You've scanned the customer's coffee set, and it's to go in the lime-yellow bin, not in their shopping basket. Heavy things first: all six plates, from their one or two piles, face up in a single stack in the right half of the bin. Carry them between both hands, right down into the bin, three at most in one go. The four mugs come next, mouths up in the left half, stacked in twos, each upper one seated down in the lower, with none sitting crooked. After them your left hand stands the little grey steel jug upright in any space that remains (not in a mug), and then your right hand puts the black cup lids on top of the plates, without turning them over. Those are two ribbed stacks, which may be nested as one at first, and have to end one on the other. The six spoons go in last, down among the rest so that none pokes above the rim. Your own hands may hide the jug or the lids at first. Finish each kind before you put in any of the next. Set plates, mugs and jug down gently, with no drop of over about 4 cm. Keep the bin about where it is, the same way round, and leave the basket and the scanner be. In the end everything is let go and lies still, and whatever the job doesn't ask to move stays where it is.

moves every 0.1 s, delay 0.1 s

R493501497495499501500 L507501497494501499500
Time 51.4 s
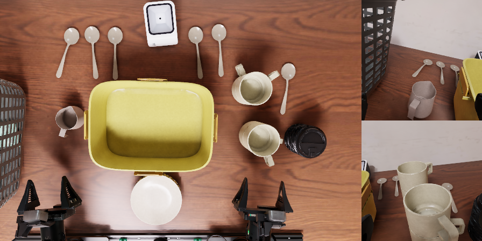C594 R555706197509510599599506491093 L418704198489510599598484513092

R485502494489498502500 L513503493489502499500
R474500488483497503490 L524501487482503498490
R470492485481499504490 L528499484477502496490
R469495484478502506488 L530502482473500495488
R472498485476505507492 L528504482472497494492
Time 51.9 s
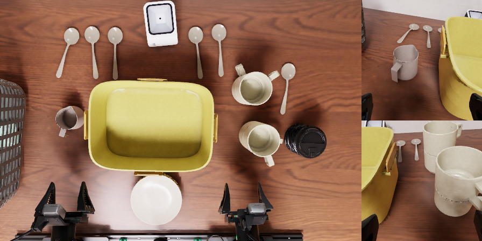C594 R541715191493541591600505505082 L431712192502541591599488503081

R471499485475506509489 L531505483473497491489
R465500486475505512492 L535505484472498489493
R459501487474504514489 L539507484471500487490
R454503486473502515492 L545509482470503485492
R450506483471499516490 L549512479468505484489
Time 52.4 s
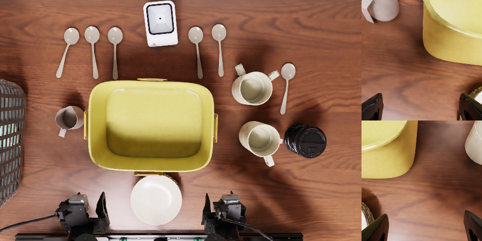C594 R527721182490576564599509506064 L444720183508578562599487503063

R447508480470497517493 L551514476467507484493
R446508478469495517489 L552515476466508483490
R446509477469494517492 L551514475466509483493
R456513482476495515494 L542518479474508485494
R466519486483496513500 L532523483481506487500
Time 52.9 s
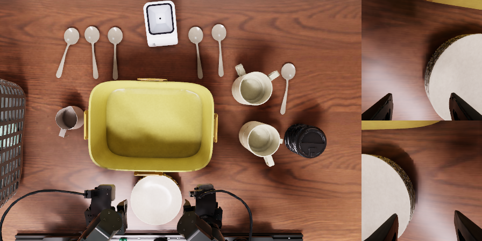C594 R510730174477594526597523503048 L460729174522595520597477502048

R477511492491498509500 L520515490490503490500
R490507492493499505500 L508512489492502496500
R495503494496500503500 L504505493495500498500
R496501497 L503503497497500498500
R498501498 L502502498
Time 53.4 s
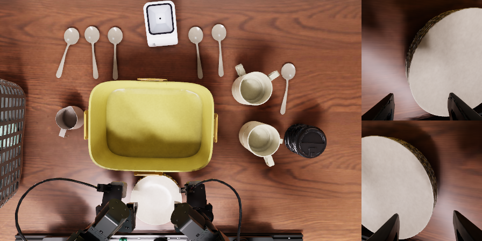C594 R504733172469594515595531503046 L466733171531595508595469501046

R498501499 L502502498
L501503499
L500502499
hold
hold
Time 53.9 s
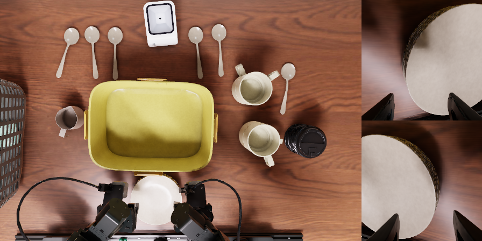C594 R503733172468594514595532502046 L467734170532595506595468501046

hold
R499509500 L499509501
R499518500 L498517502
R499526498 L499524500
R499527498 L500526499
R495518498 L505518499
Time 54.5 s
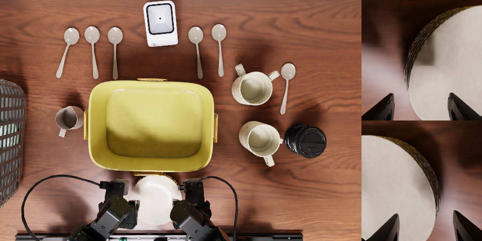C594 R502739172467593515594533502046 L467739171533594507594467502046

R492510498 L509511498
R494503500 L508503499
R497501501 L505501499
R499499503 L503499501
R499498503 L502499501
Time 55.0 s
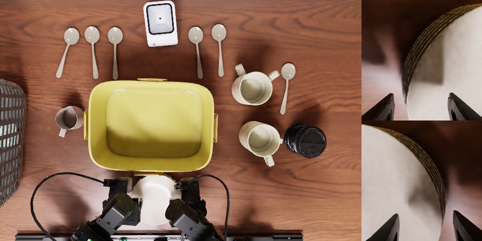C594 R500743171467594513594533502046 L468743170532594506594467504046

R500498503 L503499501
R500498503 L503498501
R500498503 L502498502
R500498503 L501498502
R500498503 L501498502
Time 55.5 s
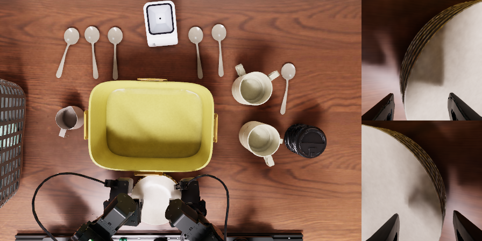C594 R500743171467594513594533502046 L469744170532594505595467503046

R499498502 L501498502
R499498502 L501498502
R499498502 L501498502
R499498502 L501498502
R491496501500499504500 L509496502501501496500
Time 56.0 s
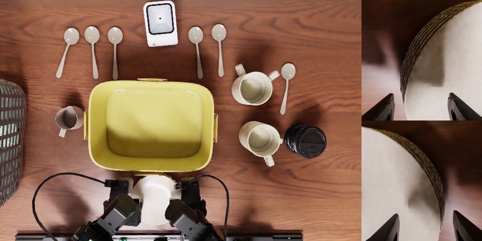C594 R500743171468594514595532502046 L469744170532595506595468503046

R483493500500497507500 L517493502501502492500
R477493499499497508500 L522493501500502491500
R475493498498497508500 L522494499498502493500
R478495497498497506500 L521495498498502494500
R476494496498496507500 L523494497498503493500
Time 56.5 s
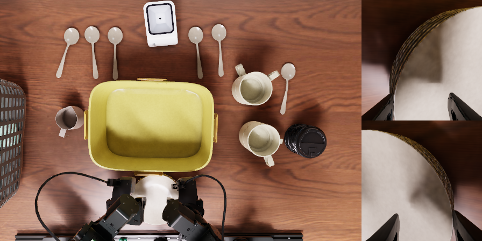C594 R498743172467593515594533503046 L471743172533594508594466503046

R478481498499497509500 L524481497499504491500
R480468499499497511500 L525468496499504489500
R498473492497495511500 L540469494498503489500
R514480487496492512500 L553476493498500490500
R524487488497489512500 L565482493497496491500
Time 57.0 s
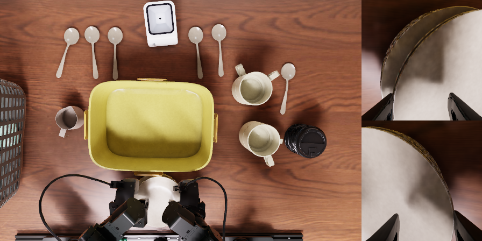C594 R500741171470594514595530501046 L473740171531595509595468502046

R528492486498486512500 L570486492496493491500
R528491490500483513500 L572486495497491492500
R527491492501482514500 L572485498498489492500
R526488500503480514500 L573485501499489492500
R525486507504479514500 L573485504499488491500
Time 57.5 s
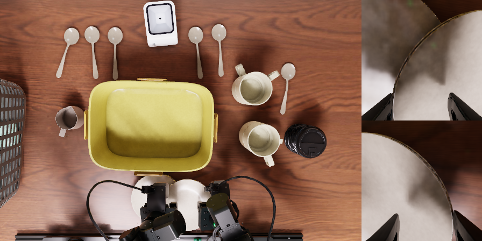C594 R523739170471595510596529500046 L497740168529595510595470508046

R524486510505478514500 L572485507499488492500
R523485514507478515500 L570484509500488493500
R520489513508478515500 L566486510500490492500
R518494512508479515500 L562488509501491491500
R500507501505483516500 L540502505500493493500
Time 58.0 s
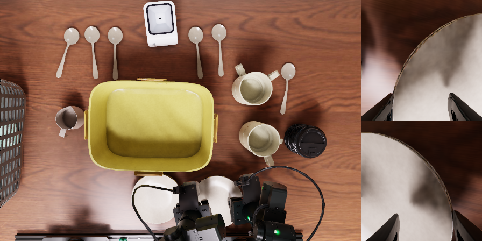C594 R545739174472596505596527510046 L519741170526596513594472520046

R484519491503487516500 L521515501499495495500
R479524490502491516500 L508519500499497496500
R481525487499495516500 L502520498500499496500
R488513497500497513500 L502506499500499495500
R495501508504497509500 L503494500500499495500
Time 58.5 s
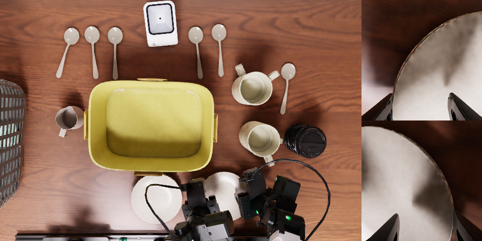C594 R550747175469595504593530521046 L524749170528595514592470524046

R494496509505497508500 L504492500500499496500
R493494508505498507500 L503492500500499496500
R492495506504499507500 L502493500500499497500
R492496505504499507500 L502493499
R492496505504499507500 L502493499
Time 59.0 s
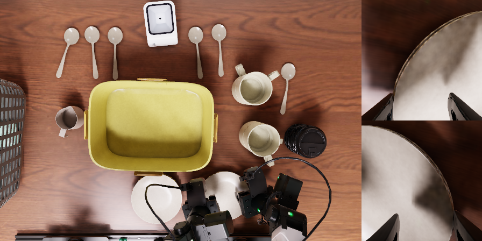C594 R550747176467594503592531524046 L524749170529595515592468525046

R492496504503500507500 L502493500
R492496504503500506500 L501493500
R493497503502500505500 L501493499
R494498501501500504500 L502493500
R496499501 L503494500
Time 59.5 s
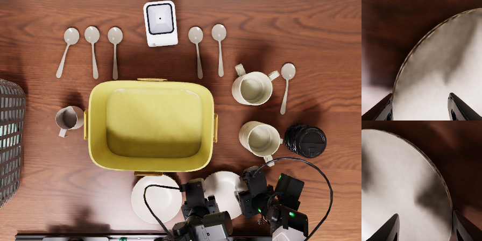C594 R549746177464593506591533525046 L524748170529595515591468526046

R496499500 L503496500
R496500499 L503496500
R497500499 L503497500
R497500499 L503497500
R497500499 L503498500
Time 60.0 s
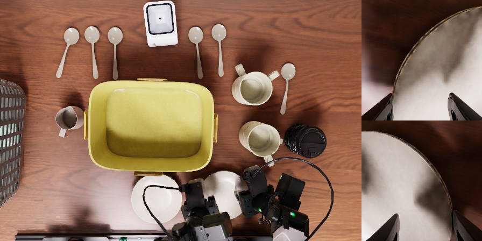C594 R549746177463593506591534525046 L524748170530594515591467526046

R497500499 L503498501
R497500499 L503498501
R497500499 L503498501
R498500499 L503498501
R498500499 L502498501
R498500499 L502498501
R498500499 L502498501
R498500499 L502498501
R498500499 L502498501
R498500499500500501520 L502498501500501499520
R498500499500500501520 L502498501500501499520
R501501498499500499510 L498500500500500501509
R506503497499500496500 L495504499499500503500
R506503497499500496500 L495505499499500503500
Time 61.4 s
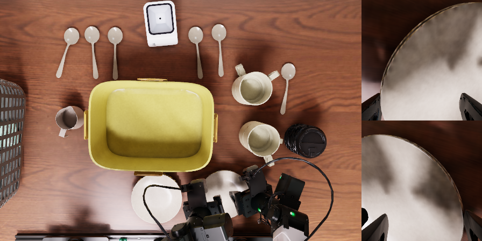C594 R547746178459591508589538525066 L526746171533593516590464525066

R506503497499500496500 L496505499
R517504499499500491500 L481505495498500507500
R527504502500501486500 L467505490497500511500
R526504502500501486500 L470505491498499510500
R522503503500501488500 L479508495499499506500
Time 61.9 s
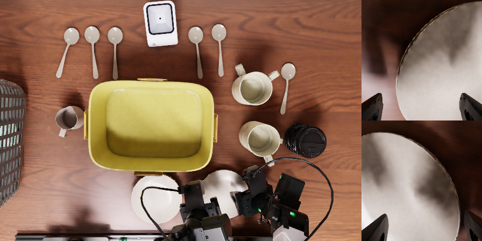C594 R548746177462592507590536525066 L522744169529595513591468526066

R518485504502501491500 L488495498500499504500
R515468505504501492500 L494479500500499503500
R510449510507500494500 L497459502501500500500
R505440514508500496500 L503445504502500496500
R493450511507501497500 L482462502500501499500
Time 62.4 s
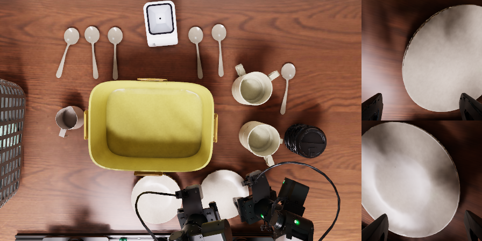C594 R549737175464593504591534523066 L521734169528595513592470526066

R483462509507503497500 L464484501498502502500
R467483500503507497493 L441505500497505505493
R456496494499511497493 L424518501497506507493
R447502490497516498491 L414521499497509507491
R444504491496520498494 L413520497498511506494
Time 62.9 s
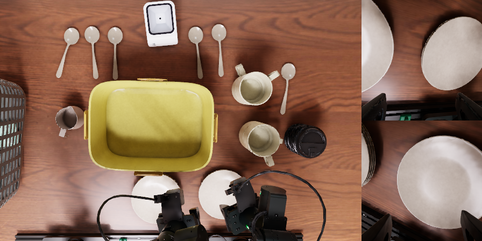C594 R537726174464593506590533529060 L508723169532594513591466522059

R442499498496524498492 L414519496498514506492
R441497503496527497495 L417520495498515505495
R450500505497528497494 L429521496498516505494
R458501509499528496500 L440522495498517504500
R477510515502525497500 L465533494497516504500
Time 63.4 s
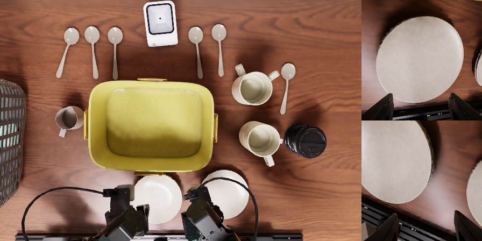C594 R507729167464593502592535518048 L473723172533594512593466512047

R490521518504521498500 L483545493497514504500
R502518516504516497500 L492540491495510504500
R509513509502510495500 L490531489493505506500
R506503511504507496500 L490521490494502505500
R505501512505505497500 L491519491494500504500
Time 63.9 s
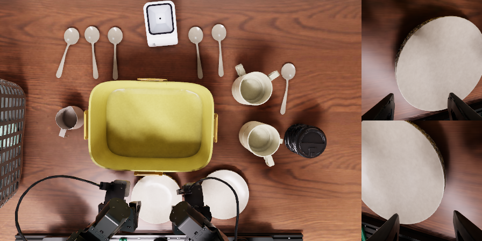C594 R502734168465594506594535501047 L469730173534594509594466498046

R505501512506504497500 L490519492494499504500
R504500511506503497500 L490519492494499504500
R505501509505503497500 L492515493495499504500
R503500506503502498500 L496508496497500502500
R502500504 L498504498
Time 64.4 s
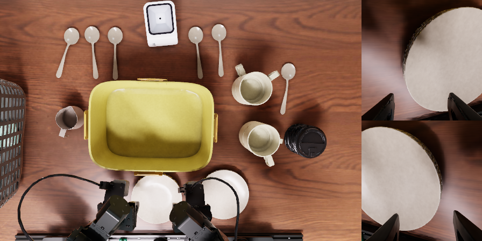C594 R502734170468594510595533499047 L467734171531595505595469499046

L499502499
hold
hold
hold
R499509501 L500509501
R499519501 L501518502
